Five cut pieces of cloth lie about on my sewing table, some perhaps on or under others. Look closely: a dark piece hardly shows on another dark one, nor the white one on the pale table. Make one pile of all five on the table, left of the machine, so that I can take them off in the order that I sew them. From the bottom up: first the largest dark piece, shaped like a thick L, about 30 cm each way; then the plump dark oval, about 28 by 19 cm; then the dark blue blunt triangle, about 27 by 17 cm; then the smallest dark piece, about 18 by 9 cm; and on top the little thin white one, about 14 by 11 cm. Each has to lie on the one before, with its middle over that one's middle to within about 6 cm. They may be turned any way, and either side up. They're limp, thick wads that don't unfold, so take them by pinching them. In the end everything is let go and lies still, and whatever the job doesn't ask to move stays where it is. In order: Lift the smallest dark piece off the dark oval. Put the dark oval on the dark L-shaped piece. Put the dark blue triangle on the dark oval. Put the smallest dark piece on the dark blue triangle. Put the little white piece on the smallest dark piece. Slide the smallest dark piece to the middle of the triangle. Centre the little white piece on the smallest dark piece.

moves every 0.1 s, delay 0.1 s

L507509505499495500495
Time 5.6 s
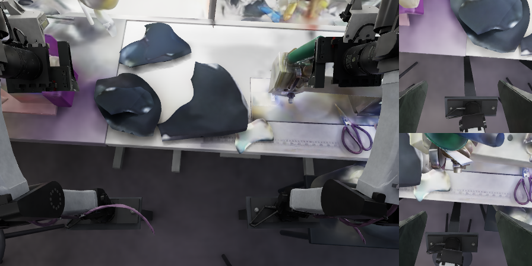C571 R577630328499587550600500503087 L416632325501588547600498502087

L514518510498490499495
L521525513498484499489
L522527514498480499491
L518523511498479499495
L517522512498477500491
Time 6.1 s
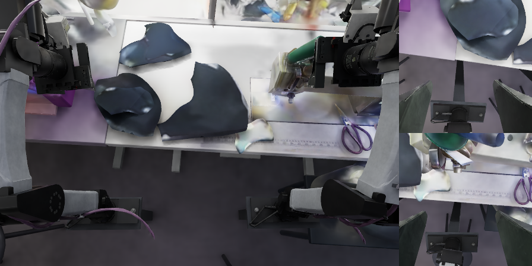C571 R577630328499587550600500503087 L424641329498590543599497512075

L518526515498476500492
L517527515498478500495
L517528515498478500492
L518527517498477500492
L517525516498479500495
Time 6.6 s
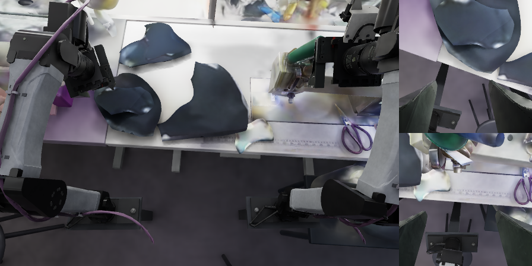C571 R577630328499587550600500503087 L433652334488592537594498535062

L518528517498478500491
L519528518499477500491
L518526516499479500495
L517525515500480500492
L515520515501482501492
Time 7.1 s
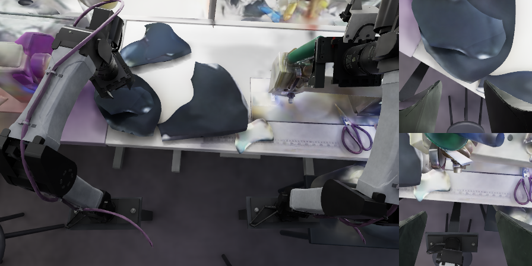C571 R577630328499587550600500503087 L441664340481594528583500556050

L513517514501484501495
L511514513501486501500
L509509513502488501500
L506501512503492501500
L505498512504494501495
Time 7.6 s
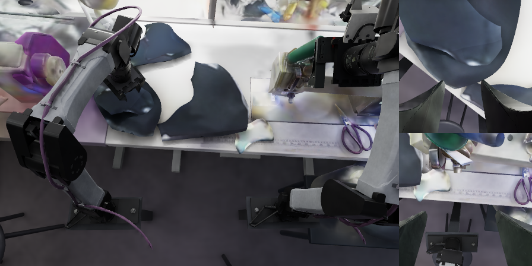C571 R577630328499587550600500503087 L446673342476595520572503569044

L505496512504495501495
L506497512504495501500
L507499512503495501500
L507499512503495501500
L507499511503495501500
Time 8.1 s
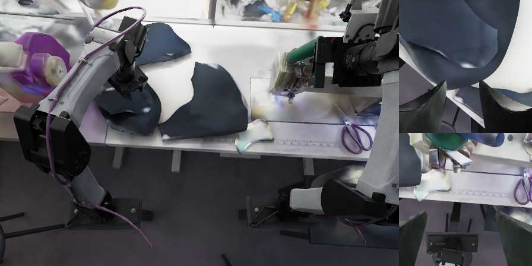C571 R577630328499587550600500503087 L448675344475595519568503573040

L504497510503496501500
L503494509503498501500
L502493508504499501500
L501493508504499501500
L501493506503499501500
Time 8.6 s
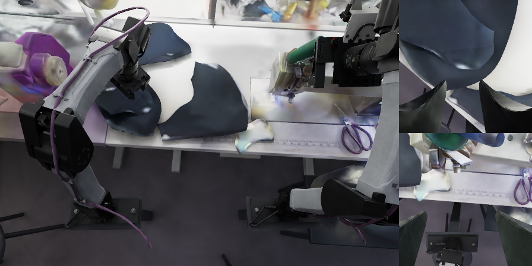C571 R577630328499587550600500503087 L449676345475595518565503576040

L501493506503500501500
L501494506
L500496504
L500498502
hold
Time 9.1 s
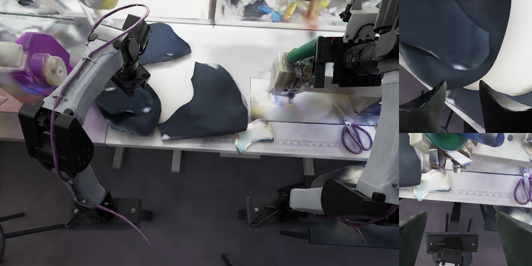C571 R577630328499587550600500503087 L449675346474594521565501576040

hold
hold
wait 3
L501508499496500495500
L502516499492500490500
L504523498487500484500
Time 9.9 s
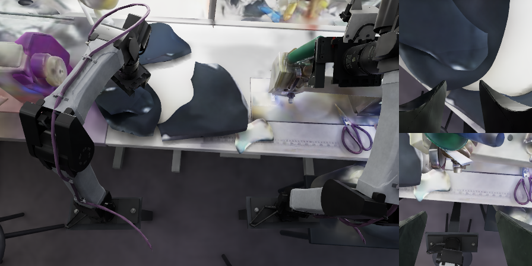C571 R577630328499587550600500503087 L450676346475595520565502576040

L503526498485500481500
L505525498486501479500
L508523497487502479500
L508521497492502483500
L508520498496502488500
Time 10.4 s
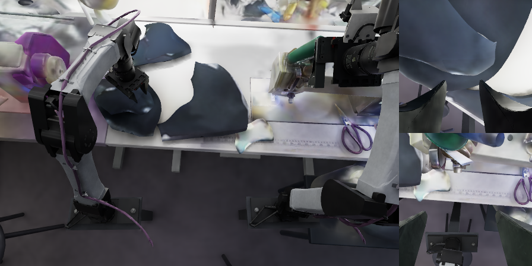C571 R577630328499587550600500503087 L450687346492600502564504577040

L506520496498502492500
L503524491496501495500
L501520489495501496500
L500514490495500497500
L500509491496500497500
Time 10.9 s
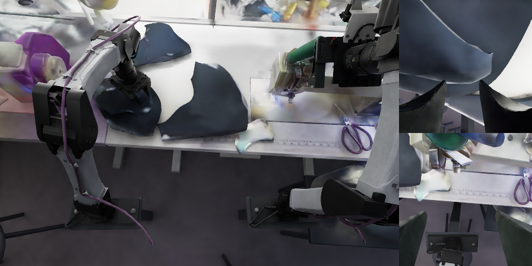C571 R577630328499587550600500503087 L451692347497600501565501576040

L500508492497500497500
L500508492497500497500
L500508492497500497500
L499505494497500497460
L499503497499500498460
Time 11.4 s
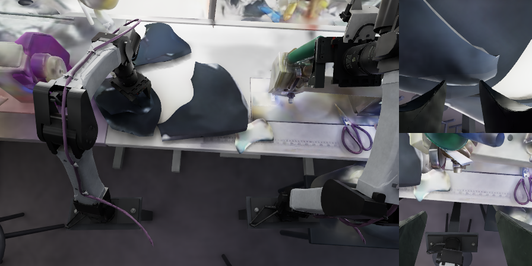C571 R577630328499587550600500503087 L451693346498600499565502576029

L499501498499501499482
L500501498499501500491
L500500500500500500491
L500500500500500500491
L500491500
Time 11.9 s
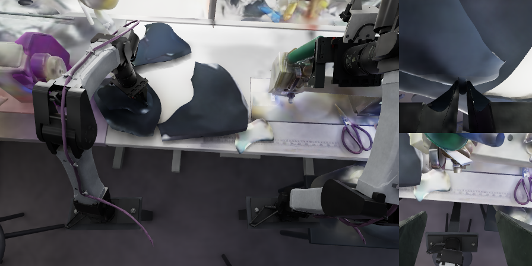C571 R577630328499587550600500503087 L451694345499600498565502576009

L500482500
L500468503
L501455510504500500491
L501457513506500499492
L501464512507500499492
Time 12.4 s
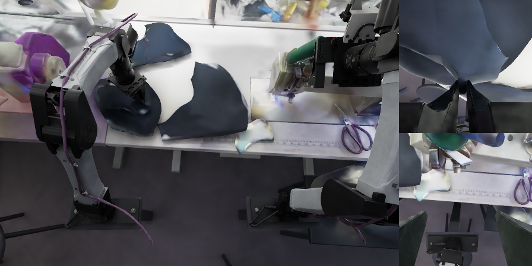C571 R577630328499587550600500503087 L451687343499600494565505575009

L501476509505500500492
L501482508505500500492
L501486508505500500492
L501489507505500500492
L501489507505500500492
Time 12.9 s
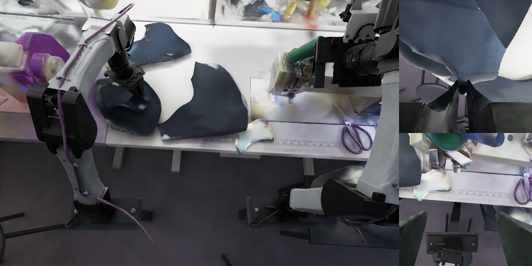C571 R577630328499587550600500503087 L451682344499600495566504575009

L501489506504500500492
L501489506504500500492
L501492504503500500492
L500495501
L500496500
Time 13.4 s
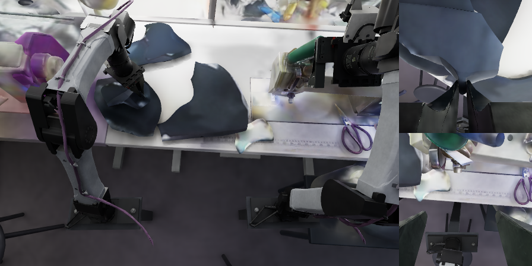C571 R577630328499587550600500503087 L451680346500600498566502575009

L501496500
L500496500
L500496500
L500497500
hold
hold
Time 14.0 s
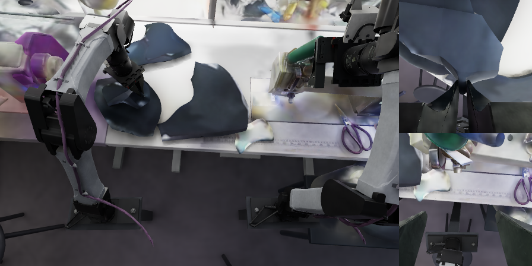C571 R577630328499587550600500503087 L451679346500600499566501576009

hold
hold
R490504499499499500500 L496490500502501500492
R479508499499498501500 L492480501505502501492
R467513499499497501493 L488473503507503501492
R462512497500498501493 L484470504508504502492
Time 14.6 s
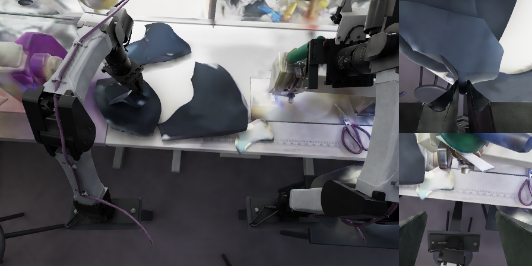C571 R572633328496588547600502506086 L451676346500600501566499575009

R463509494501499501500 L482474504507504503492
R464508494501500501495 L480479504506504504492
R464509495501500500495 L479481505506505504492
R463510496500500500500 L477481505506505504491
R463511496500501501495 L475481507507505505491
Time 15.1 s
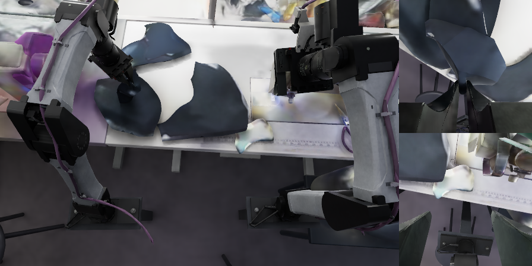C571 R555640328491589544599503514076 L446664348500599511569492572009

R463511497500501501495 L474481508507505505491
R463513497500501501500 L473482508507505505491
R462514498499500501495 L472485509507505504491
R462517499498500500500 L471487509506505504491
R462518499498500500500 L471488510506505504491
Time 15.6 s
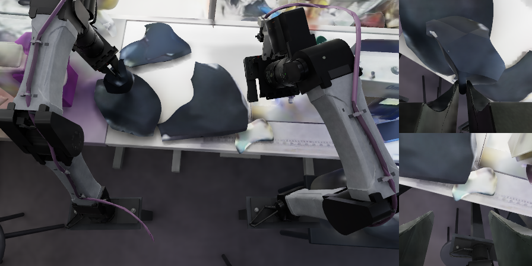C571 R538645327487590543598505519068 L437656351499598520572487568009

R461518499498500500500 L472490511506506504491
R461517499498500500500 L472493512506506504491
R461517499498500500500 L472495514506506504491
R461517500499500500491 L473496515506506503491
R461516500499500501491 L473497516505506503492
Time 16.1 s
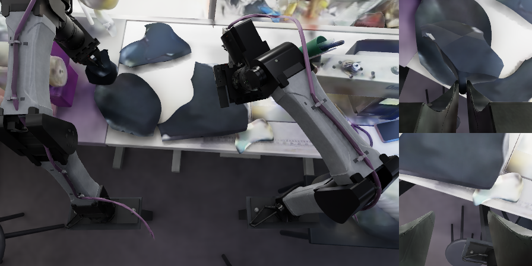C571 R521653326484591538597507524065 L426650356496595531575483564009

R460515500499499501495 L473500517504506502491
R460514501500499501495 L477504517503506502491
R457512502500499502495 L482510515501505501491
R457508503501499503500 L485512514500505500491
R456507503502499503495 L490512512499504500491
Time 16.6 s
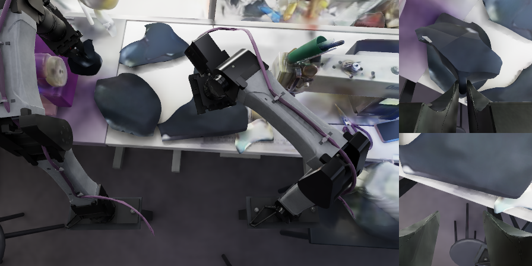C571 R505662325483593532596508529054 L417645360494592539578480559009

R455507503501498503500 L494513510498503500491
R454508503501498503500 L497514509498503499491
R454508503501498503500 L498514508498502499491
R454509501501498503500 L498514508497502499491
R453508501501497504500 L497515507497501499491
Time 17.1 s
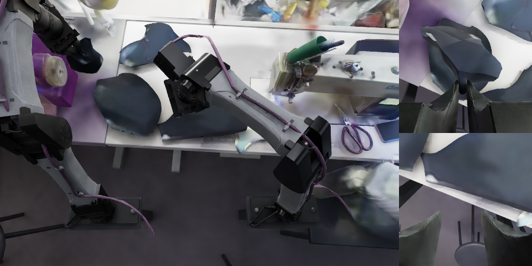C571 R488669325481594529594509533049 L416645361495591541580479557009

R453509501500497504491 L498513506497501499491
R453509501500497504491 L498508503
R453510499499497504495 L499504501
R466505498499498503500
R470504497499498503500
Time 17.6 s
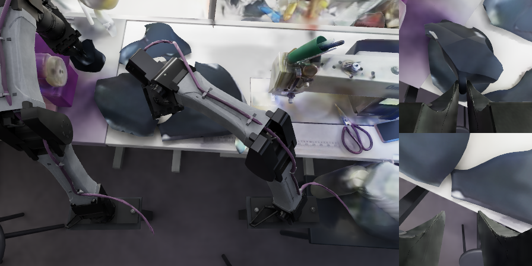C571 R472676326478594527592511537041 L415648363496592539580480556009

R472502498500498503500
R470502498500498503500
R474504496499498503500
R477503496499498503500
R481501497499499503500
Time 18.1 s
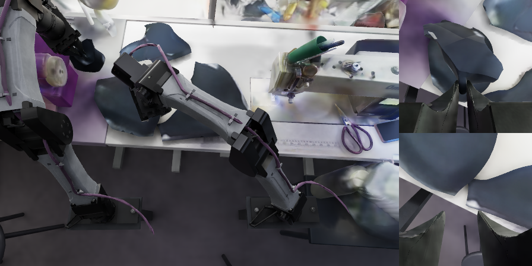C571 R463679326476594526591512540041 L415648363496592539580480556009

R483499497499499502494
R484500497499499502494
R484500497
R484501496
R484500496500498502500
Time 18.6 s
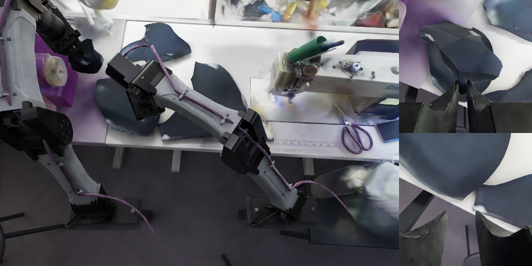C571 R459680327475594525591513540035 L415648363496592539580480556009

R486500496
R490499497
R492498497
R493497497
R493498497
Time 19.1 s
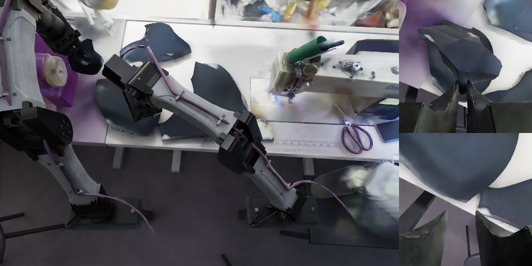C571 R457681327475594524590514541035 L415648363496592539580480556009

R493498497
R494498497
R496499498
hold
hold
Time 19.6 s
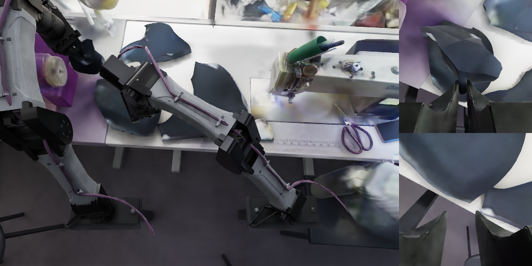C571 R455680326473593524590515542035 L415648363496592539580480556009

hold
hold
hold
hold
hold
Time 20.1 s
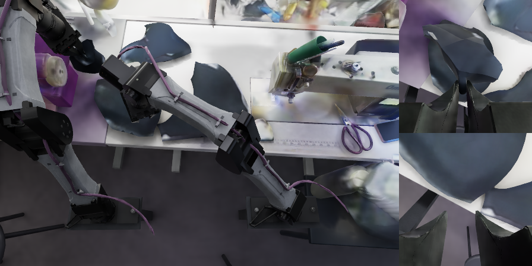C571 R455680326473593524590515542035 L415649363496592538580480556009

hold
hold
hold
hold
hold
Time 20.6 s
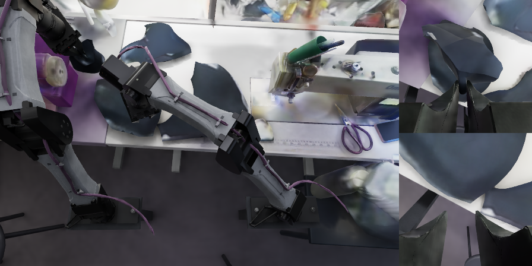C571 R455680326473593524590515542035 L415649363496592538580480556009

hold
hold
hold
hold
hold
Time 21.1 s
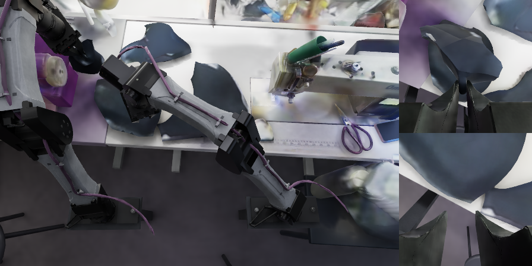C571 R455680326473593524590515542035 L415649363496592538580480556009

hold
hold
hold
hold
hold
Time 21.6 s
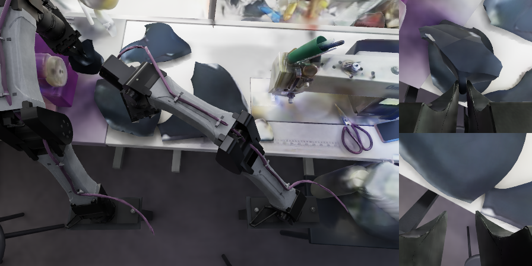C571 R455680326473593524590515542035 L415649363496592538580480556009

hold
hold
hold
hold
hold
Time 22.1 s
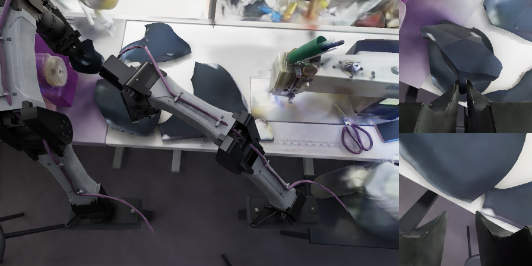C571 R455680326473593524590515542035 L415649363496592538580480556009

hold
hold
hold
hold
hold
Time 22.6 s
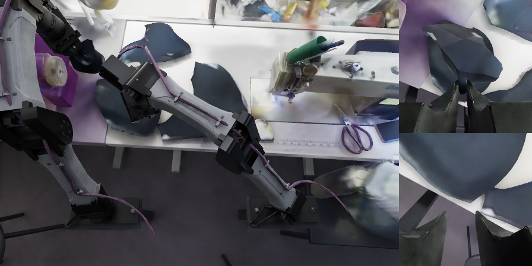C571 R455680326473593524590515542035 L415649363496592538580480556009

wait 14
R498511500497500499500
R497523501494500498500
R496535501492499496500
R496541500490499495500
R496536500492499498500
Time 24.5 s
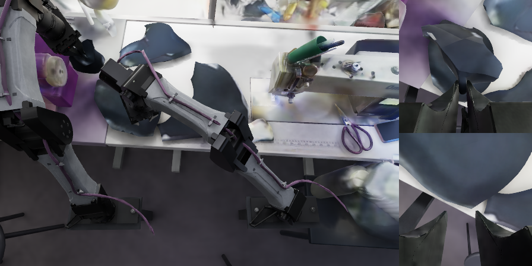C571 R454688325477595519590514542035 L415649363496592538580480556009

R498528502496500500500
R500521503
R506522502
R506513502
R507505502
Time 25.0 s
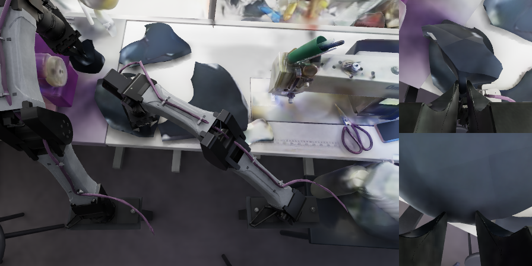C571 R452700325477596514590515542035 L415649363496592538580480556009

R507503502
R507503502
R507503502
R507503502
R507503502499500499465
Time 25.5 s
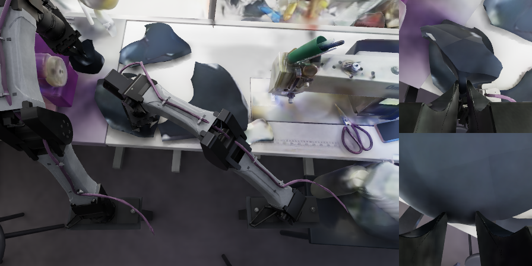C571 R452700325476596514590516542035 L415649363496592538580480556009

R506502502499500499465
R503502501499500499484
R502502499500499499490
R501502499500499499490
R501502499500499499490
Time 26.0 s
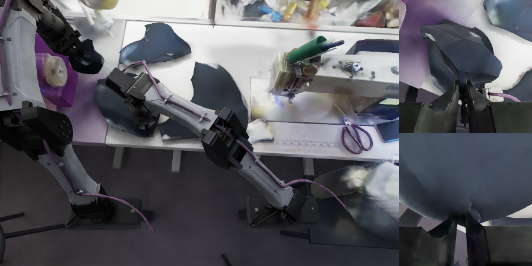C571 R453700326477596513590516541010 L415649363496592538580480556009

R503489499501499500490
R504477498501499501490
R506459497502499503490
R506441497504499506490
R501435499506500509491
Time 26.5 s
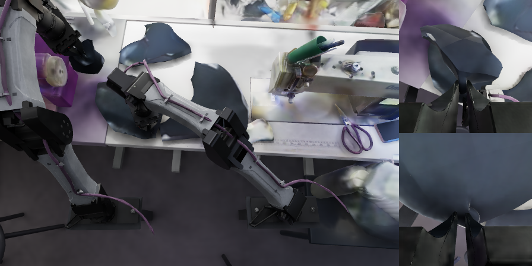C571 R456698324480597511590514541010 L415649363496592538580480556009

R497434501507500510491
R497449502505500509491
R494463504505500508491
R492468505505501508491
R492468505505501508491
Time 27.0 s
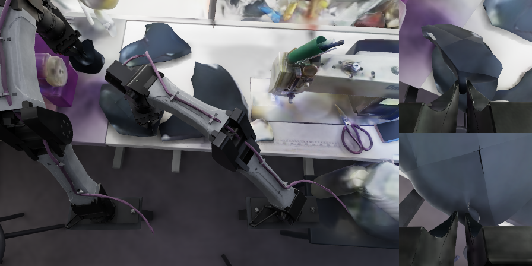C571 R458689323478597512590515542009 L415649363496592538580480556009

R492468505505501508491
R492468505505501508491
R492470505504501507491
R494476504503501506491
R498488501502501503491
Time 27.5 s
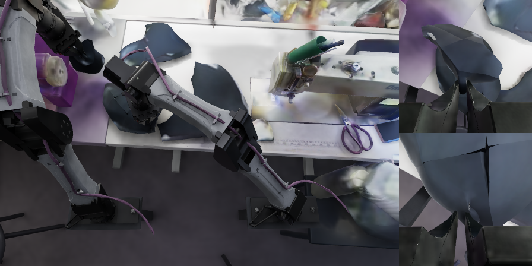C571 R456683324473595516589518542009 L415649363496592538580480556009

hold
R501505499
R502509498498500497491
R502509499498500497491
R501509499
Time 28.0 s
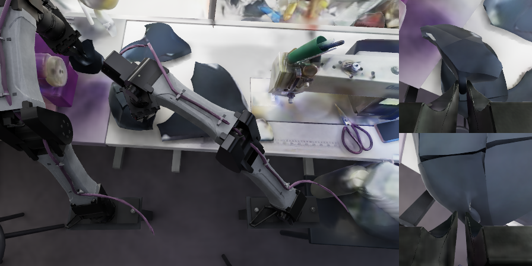C571 R456679324471594517588520542009 L415649363496592538580480556009

R498507501
R498507501
R499507501
R499508500
R500507500
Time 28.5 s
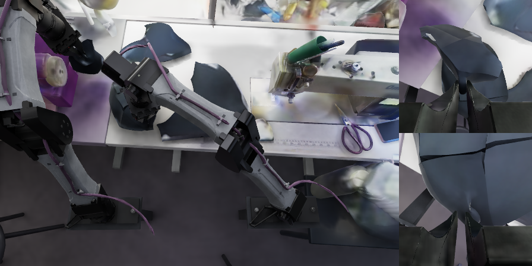C571 R456679324471594517589520542009 L415649363496592538580480556009

R500505500
hold
hold
hold
hold
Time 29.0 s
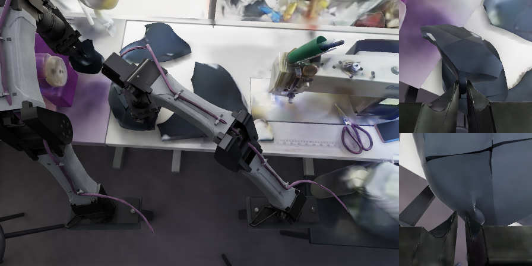C571 R456681324472595516589519542009 L415649363496592538580480556009

hold
hold
hold
hold
hold
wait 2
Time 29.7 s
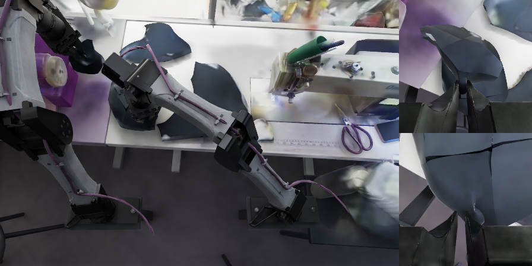C571 R456681324472595516589519542009 L415649363496592538580480556009

hold
hold
hold
hold
hold
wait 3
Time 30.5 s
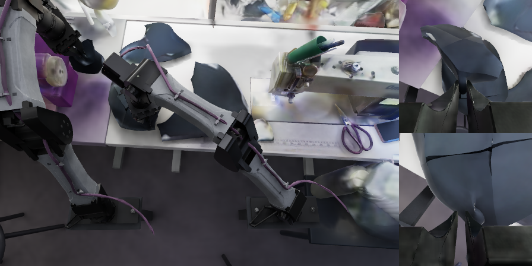C571 R456681324472595516589519542009 L415649363496592538580480556009

hold
hold
hold
hold
hold
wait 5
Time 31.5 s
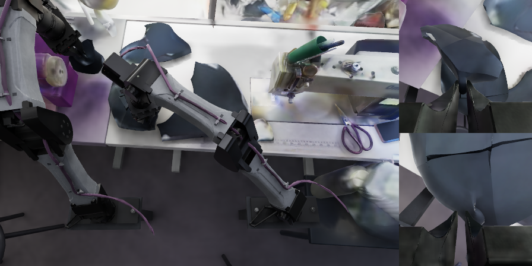C571 R456681324472595516589519542009 L415649363496592538580480556009

hold
hold
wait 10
R502489502503496503491
R503477504506492505491
R507462505510487507491
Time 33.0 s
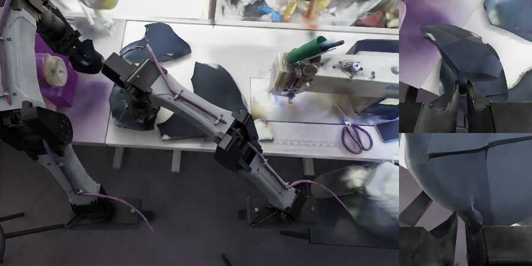C571 R455680324471594517588519543009 L415649363496592538580480556009

R509447506513484509491
R510440506515481511491
R510439506515480511491
R512443505514479509491
R511446505514479508491
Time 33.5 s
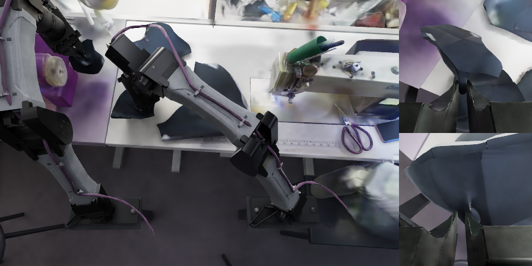C571 R458662328457586526576520561009 L415649363496592538580480556009

R510444507515478509491
R511436509516478511491
R514435511517477512491
R516439511518477512491
R519453512519478507491
